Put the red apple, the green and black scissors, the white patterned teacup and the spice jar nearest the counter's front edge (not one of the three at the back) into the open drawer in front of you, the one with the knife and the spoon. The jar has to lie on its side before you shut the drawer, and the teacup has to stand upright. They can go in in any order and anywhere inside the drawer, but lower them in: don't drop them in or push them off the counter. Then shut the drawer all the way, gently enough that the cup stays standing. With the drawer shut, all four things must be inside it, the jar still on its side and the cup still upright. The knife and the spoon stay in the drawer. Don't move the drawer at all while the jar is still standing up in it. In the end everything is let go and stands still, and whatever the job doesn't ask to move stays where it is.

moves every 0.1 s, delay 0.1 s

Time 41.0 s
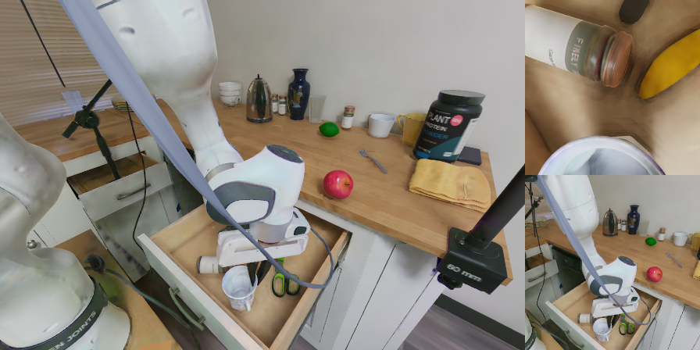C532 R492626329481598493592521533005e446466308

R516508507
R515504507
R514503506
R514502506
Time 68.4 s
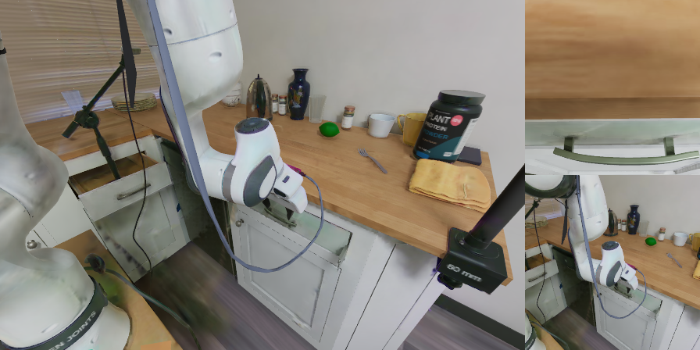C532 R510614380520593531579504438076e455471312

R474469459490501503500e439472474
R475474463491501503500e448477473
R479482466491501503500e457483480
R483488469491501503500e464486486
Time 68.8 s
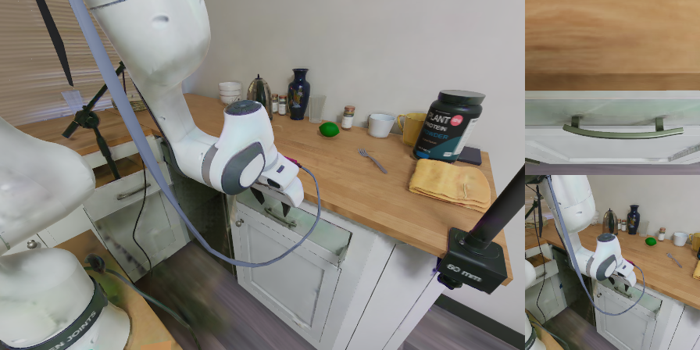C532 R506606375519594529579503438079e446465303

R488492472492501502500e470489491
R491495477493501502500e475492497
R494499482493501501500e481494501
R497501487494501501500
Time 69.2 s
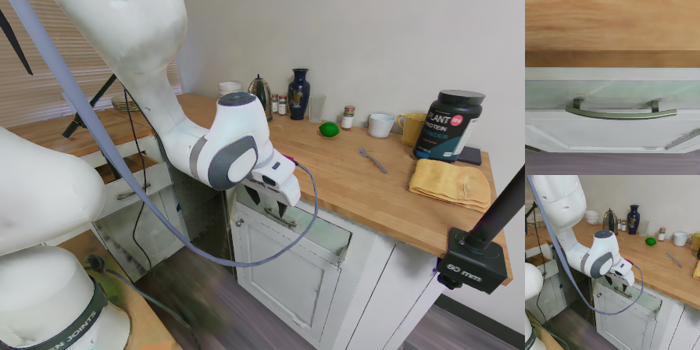C532 R503603371518595527579502439079e440463299

R499503493496502501500
R500502497497501501500
R501501499497501501500
hold
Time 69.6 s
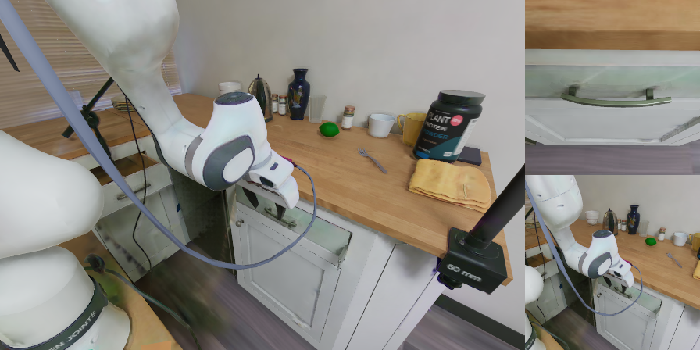C532 R502603368518595524579501439079e438462299

hold
R502500499
R502500499
R503500500
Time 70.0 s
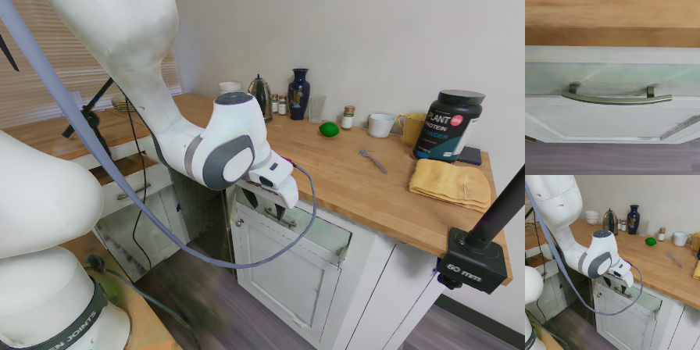C532 R502603368517596523579500439079e438462299

R503499501
R503499501
R503499501
R503499501
R503499501
R504499502
R504499502
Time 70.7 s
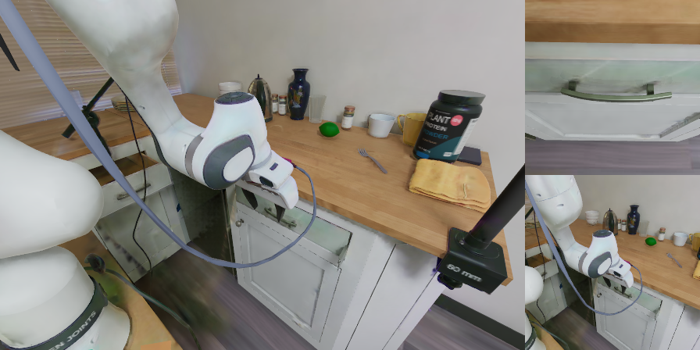C532 R502603367517596522579500439079e438462299

R502499502
R501500502
hold
R500500502
R500500502
R500500502
R500500502
R500500502
R500500502
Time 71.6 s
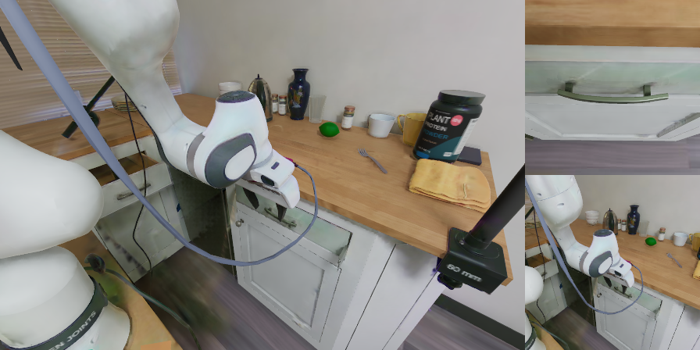C532 R502603367517596522579500438079e437462300

R500500502
hold
hold
hold
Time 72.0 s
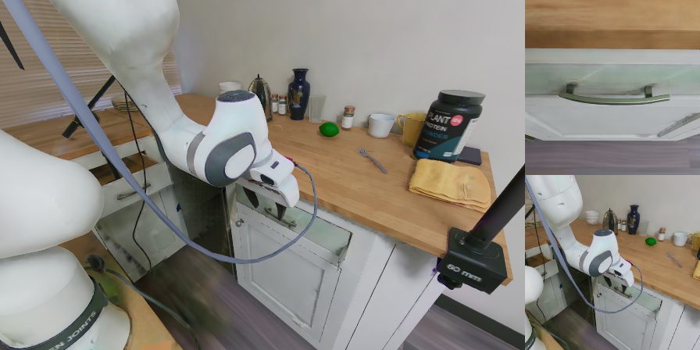C532 R502603368517596521578500438079e437462300

hold
hold
hold
hold
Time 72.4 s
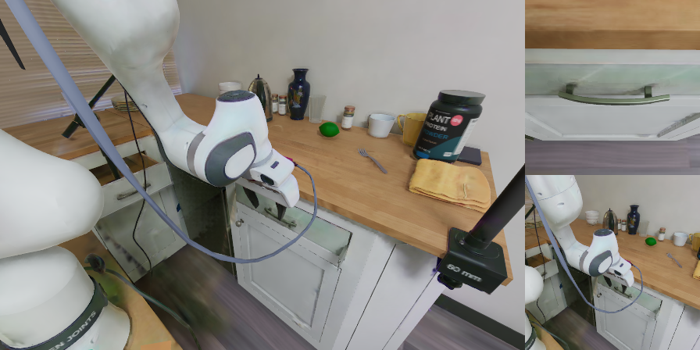C532 R502603368517596521578500438079e437462300

done
